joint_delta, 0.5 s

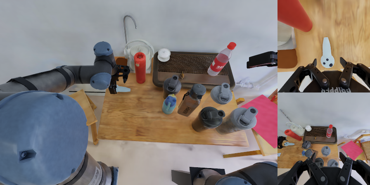R joints -71 -53 -112 -78 81 15, 370 -355 422, 47 0 -88, 3 -100 2, 87. L joints -88 -104 -119 -47 90 93, 491 186 48, -1 0 -100, -100 1 1, 87. Camera 81 -1 769, 46 6 -88, 5 -100 -4

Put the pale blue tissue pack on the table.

L528527507468500528501
